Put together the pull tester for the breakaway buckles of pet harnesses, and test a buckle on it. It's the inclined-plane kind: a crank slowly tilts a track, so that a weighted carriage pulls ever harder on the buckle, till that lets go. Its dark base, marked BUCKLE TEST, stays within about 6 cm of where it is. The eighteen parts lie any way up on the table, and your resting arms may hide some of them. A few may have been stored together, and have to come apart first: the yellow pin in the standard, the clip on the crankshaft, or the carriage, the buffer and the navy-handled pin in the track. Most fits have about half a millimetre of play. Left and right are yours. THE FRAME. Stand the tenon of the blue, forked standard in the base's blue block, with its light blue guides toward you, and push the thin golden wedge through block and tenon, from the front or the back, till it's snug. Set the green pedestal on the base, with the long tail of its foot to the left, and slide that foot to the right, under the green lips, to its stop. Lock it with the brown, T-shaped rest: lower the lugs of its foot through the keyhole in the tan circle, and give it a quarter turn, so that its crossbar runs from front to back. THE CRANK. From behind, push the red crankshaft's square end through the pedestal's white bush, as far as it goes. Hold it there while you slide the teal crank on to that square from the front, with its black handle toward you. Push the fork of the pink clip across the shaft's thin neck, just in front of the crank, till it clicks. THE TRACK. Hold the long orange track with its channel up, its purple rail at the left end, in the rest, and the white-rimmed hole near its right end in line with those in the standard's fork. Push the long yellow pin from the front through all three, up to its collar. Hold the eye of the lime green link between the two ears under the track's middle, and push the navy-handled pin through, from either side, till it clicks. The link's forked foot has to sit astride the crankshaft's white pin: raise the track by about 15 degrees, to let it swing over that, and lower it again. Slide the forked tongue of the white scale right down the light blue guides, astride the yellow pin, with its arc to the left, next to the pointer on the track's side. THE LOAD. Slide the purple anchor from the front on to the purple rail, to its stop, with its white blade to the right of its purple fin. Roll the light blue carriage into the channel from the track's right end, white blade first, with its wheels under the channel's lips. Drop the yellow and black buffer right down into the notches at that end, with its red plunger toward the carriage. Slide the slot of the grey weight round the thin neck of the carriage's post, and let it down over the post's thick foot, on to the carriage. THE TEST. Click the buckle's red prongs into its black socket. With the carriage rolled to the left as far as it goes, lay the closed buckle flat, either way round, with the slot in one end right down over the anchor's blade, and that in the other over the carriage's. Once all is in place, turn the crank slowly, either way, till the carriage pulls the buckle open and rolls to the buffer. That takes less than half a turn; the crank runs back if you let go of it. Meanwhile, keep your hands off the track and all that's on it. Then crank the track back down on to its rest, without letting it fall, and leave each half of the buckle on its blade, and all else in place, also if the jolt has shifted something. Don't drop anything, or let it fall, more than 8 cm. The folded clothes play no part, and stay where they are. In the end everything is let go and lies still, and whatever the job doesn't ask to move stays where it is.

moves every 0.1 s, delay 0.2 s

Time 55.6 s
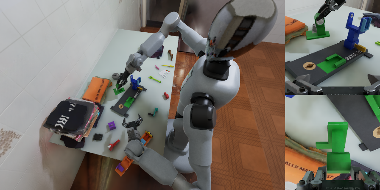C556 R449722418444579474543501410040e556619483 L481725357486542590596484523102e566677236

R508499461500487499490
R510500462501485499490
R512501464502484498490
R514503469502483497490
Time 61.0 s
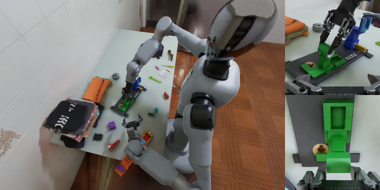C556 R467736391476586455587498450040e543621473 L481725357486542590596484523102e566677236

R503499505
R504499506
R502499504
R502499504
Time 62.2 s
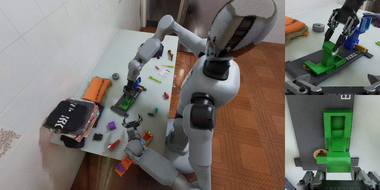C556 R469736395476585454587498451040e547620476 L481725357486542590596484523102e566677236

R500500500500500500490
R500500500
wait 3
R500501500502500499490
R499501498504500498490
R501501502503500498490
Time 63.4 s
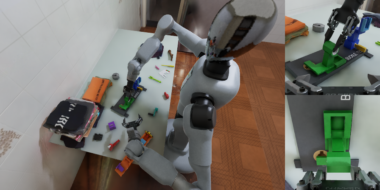C556 R469736395477587456587499451040e546619475 L481725357486542590596484523102e566677236

R505501509
R505501511
R506501513
R505501512
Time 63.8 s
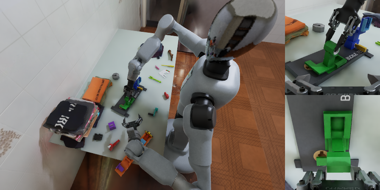C556 R470736396477587456587498451040e547619475 L481725357486542590596484523102e566677236

R504501513
R500500500500500500490
R500500500
hold
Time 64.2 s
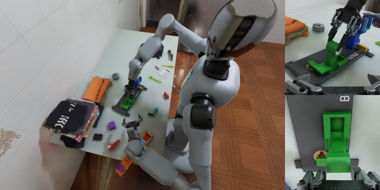C556 R472736397477587455588498452040e548618476 L481725357486542590596484523102e566677236

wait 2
R499500499
R497501496
R497501495
R497501495
R498500497
R499500498
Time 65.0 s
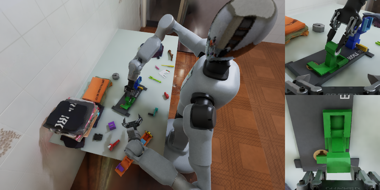C556 R471736396477587456587498452040e547619476 L481725357486542590596484523102e566677236

R499500499500500500520
R499499499500500500520
R499499499500500500518
R500500499500500500506
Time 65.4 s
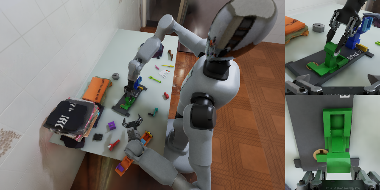C556 R471736396478587456587498452047e546619475 L481725357486542590596484523102e566677236

hold
hold
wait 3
R504487506 L496505507497508502460
R507475513 L492511513495515504460
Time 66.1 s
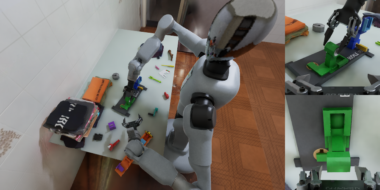C556 R471736395477587456587498452059e547618475 L481725357486542590596484523102e565677236

R507469517500504502500 L483515518495515505460
R510472517500507502500 L482520522496513503460
R517476518500511502500 L481520524496511503460
R518478521500515504500 L480519524497510503460
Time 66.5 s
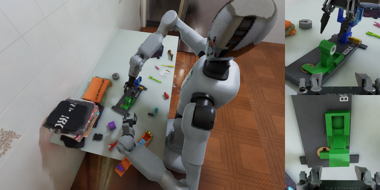C556 R473728400475587457585499448059e553614480 L478729363501546589599489505054e550680240

R523482521500514503500 L482519524497511503474
R524483521500512502500 L480520523497511503488
R522484523500511503500 L480519524497511503500
R522486524500511503500e538491512 L482520524496511503500
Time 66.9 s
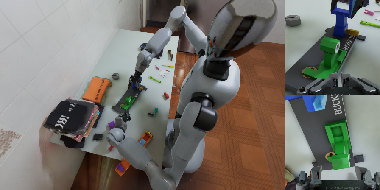C556 R480720410463586464573503432059e568611488 L471736374513551585599494488006e533686252

R523488525500510502500e538491510 L487521525495513503500
R522487526501510502500 L492522525495515504500
R522489527500510502500 L499522526497508502500
R522490525500509502500 L505522525
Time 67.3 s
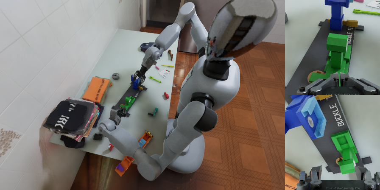C556 R488714420455584471561506421059e583609493 L466744385526557578595498469004e519690267

R521491527500509502500 L507515514e495500506
R521490526500509502500e544502503 L503505504e494494499
R521491528500510502500e545504501 L497501497
R521491527500509502500 L498501499
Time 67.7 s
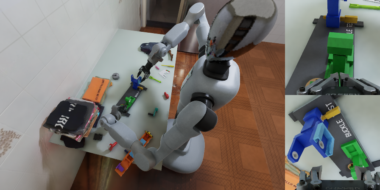C556 R496711432449583478550507414059e601612497 L468750393529558576594498465004e514692276

R521493528500509502500 L499501499
R519493528500509502500
R519493528500509502500
R519493528500509503500
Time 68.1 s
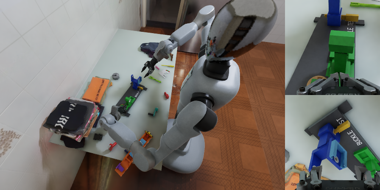C556 R504708444445582485538509408059e620617496 L467750393529558576594498466004e514691275

R519494527500509503500 Le495495497
R519495526499509503500 Le495494497
R519495527499508503500
R519497528499509502500
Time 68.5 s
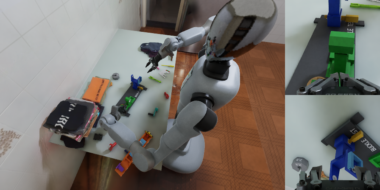C556 R512706456441581494526511404059e639630491 L467750393529558576594498466004e513690274

R521499530500509501500
R521499530501509501500
R521499530501509502500
R521499529500509502500
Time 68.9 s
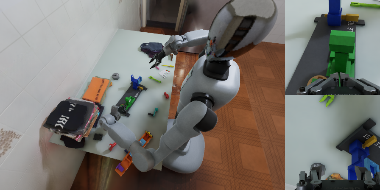C556 R519705468439579501513511402059e654636483 L467750392529558576594498466004e513689274

R520500529500509502500e523491481
R520500531500509502500e520484483
R522503531500509501500 Le496495498
R522503532500510501500 Le496495498
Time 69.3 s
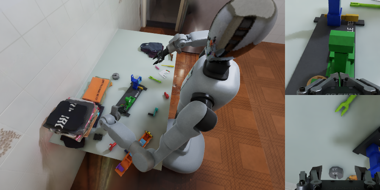C556 R527704479437577508501512401059e664636475 L467750392529558576594498466004e513689274

R520503532501510502500e513484486
R520502532501509502500e511478488
R523506531500509500500
R522505531500510501500
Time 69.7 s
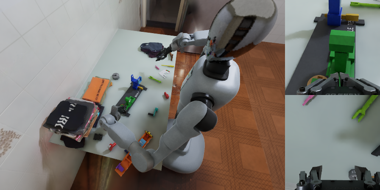C556 R534705492436575517488512401059e670631469 L467750392529559576594499466004e512688273

R521505532500510502500
R522506531500510502500e505482493
R522507531500510501500e502479495
R524508530501510500500
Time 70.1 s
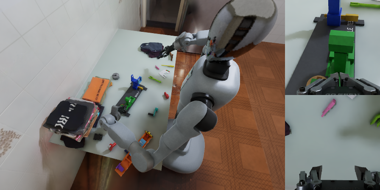C556 R542706504437573526474512404059e674628465 L467750393529558576594498466004e512688273

R522507531501510501500
R522509530500510502500
R522509531500511502500e501493498
R523509530500512502500e499492500
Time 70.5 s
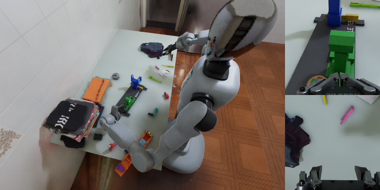C556 R550709516440572534461512408059e675623463 L467750392529558576594498466004e512688273

R523510529501511501500
R522511529501511501500
R522512528500511502500 Le496496498
R521511528500511502500 Le496496498
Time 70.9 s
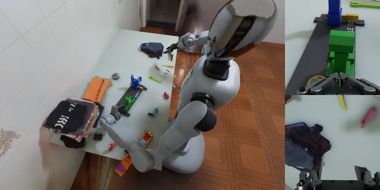C556 R558712528444570544447511416059e675621463 L467750392529558576594498466004e512688273

R521512528500512502500e495498506
R520512528501513503500e493497509
R522516526501513502500
R523517525500513501500
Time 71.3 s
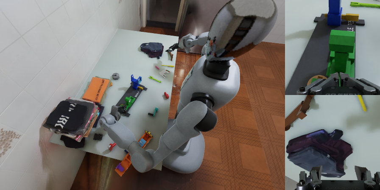C556 R566716540450568554433509426059e674622464 L467750392529558576594499466004e511687273

R522516526500515502500
R521515526501516503500
R512510514500509502500
R510510511500508502500e492500509
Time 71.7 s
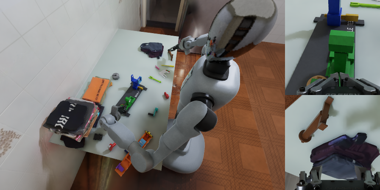C556 R575722551460566564419507442059e671623468 L467750392529558576594498466004e511687273

R512511514501512502500e489501512
R514513512501511501500
R510511509500510502500
R509509508500510502500
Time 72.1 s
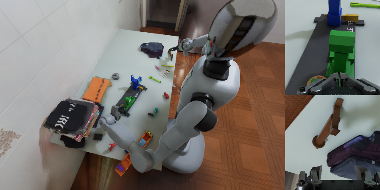C556 R580726556468564570411505455059e668624472 L467750392529558576594498466004e511687273

R505508506501509502500
R504506505501507501500
R503505503500504501500
R503504502500507501500
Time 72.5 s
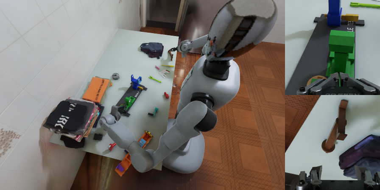C556 R583730559477563574405503468059e664626475 L467750392529558576594498466004e511687273

R504506501500510502500
R500506500501509502500
R503506501501508501500
R500503500500504501500
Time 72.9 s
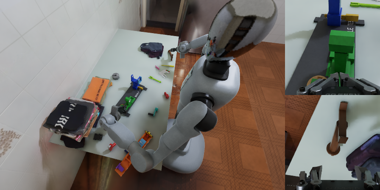C556 R585732560484563576402501479059e661627478 L467750392529558576594498466004e511687273

hold
Re498497502
Re498497502
hold
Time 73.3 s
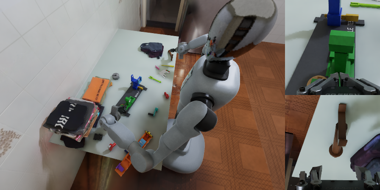C556 R585733560488562577401500484059e659628480 L467750392529558576594498466004e511687273

hold
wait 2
L502500503
L503500506
L504500505
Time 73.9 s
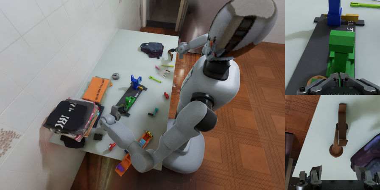C556 R585733560487562577401500484059e658627480 L467750393529558576594499466004e511687273

L504499506
L504500506
L504500506
L505500506
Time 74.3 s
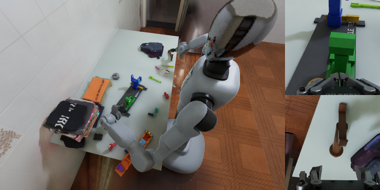C556 R585733560487562577401500484059e658627480 L468750394528558576594499466004e511687273

L505500507
L505499506
L505500506
L505500507
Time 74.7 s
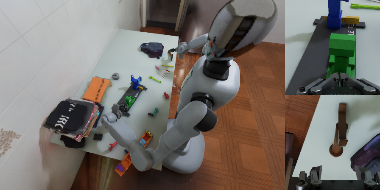C556 R585733560487562577401500484059e658627480 L469750396528558576594499466004e511688274

L505500506
L504500505
L504500506
L505500506
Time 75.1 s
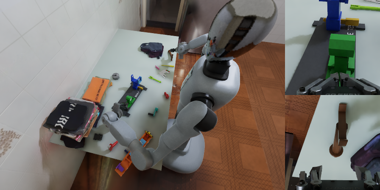C556 R585733560487562577401500484059e658627480 L470750398528558576594499466004e511688275

L505500506
L505500507
L505500506
L505500506
